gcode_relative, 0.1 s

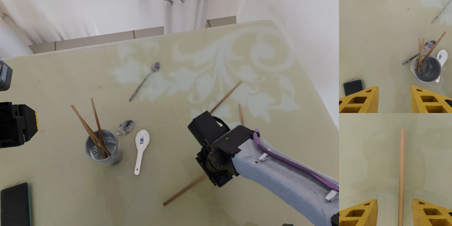R 212 -108 23, 2 2 -100, -88 -48 -3, 30. L 277 274 303, 45 -1 -89, 1 -100 2, 28. Camera 97 19 698, 40 -4 -92, -9 -100 0

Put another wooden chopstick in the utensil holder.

T1 G91 G1 X0.0 Y0.0 Z0.0 A0.0 B0.0 C0.0 S30.7
T2 G91 G1 X0.0 Y0.0 Z0.0 A0.0 B0.0 C0.0 S27.8
